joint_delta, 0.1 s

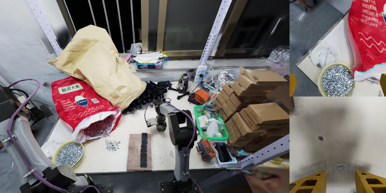R joints 10 117 80 -54 0 -82, 362 -169 21, -1 -1 -100, 100 3 -1, 29. L joints 42 81 106 -78 0 0, 236 443 354, 46 41 -79, 67 -74 0, 93. Camera -91 -50 827, 69 -1 -72, -3 -100 -1

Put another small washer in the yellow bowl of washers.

R500509499510500500501
